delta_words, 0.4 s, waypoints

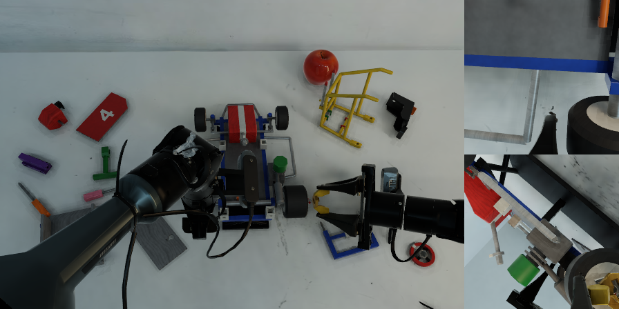R 165 615 287, -88 36 32, 2 69 -73, 45. L -50 606 278, -1 98 17, 3 17 -98, 69. Camera 684, 0 85 53, 100 0 0

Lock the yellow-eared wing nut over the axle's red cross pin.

R up 1 away 1 tipaway 0 close 45 L left 1 down 12 away 3 ccw 1 open 1
